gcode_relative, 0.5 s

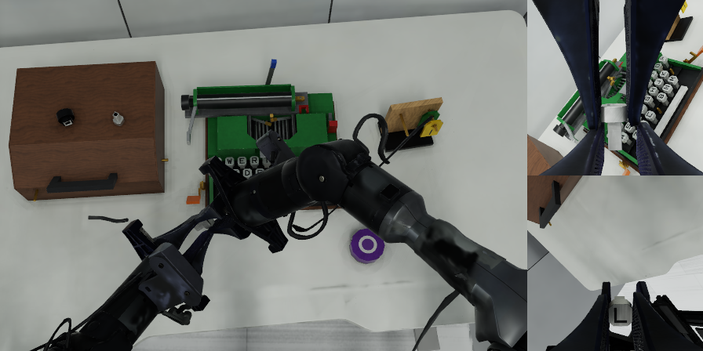R 251 37 222, 2 66 -75, -63 -58 -52, 14. L 242 55 205, 76 -55 -35, -65 -56 -53, 20. Camera 23 -17 946, 37 -2 -93, -7 -100 0

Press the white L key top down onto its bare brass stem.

T1 G91 G1 X-0.7 Y-0.4 Z1.5 A0.0 B0.0 C0.0 S5.1
T2 G91 G1 X-1.1 Y1.8 Z0.3 A0.0 B0.0 C0.0 S20.7
